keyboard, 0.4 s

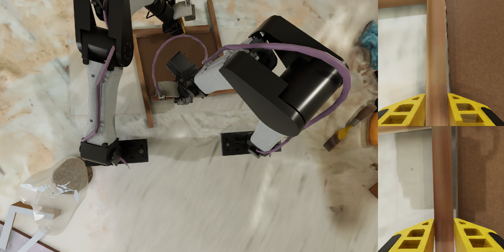R -29 637 144, -40 92 -3, -11 -1 99, 19. L -6 644 428, 56 83 4, 8 -1 -100, 21. Camera 673, 4 100 3, 100 -4 0

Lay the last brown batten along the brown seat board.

R> a5 w3 x19 L> d10 s3 x21
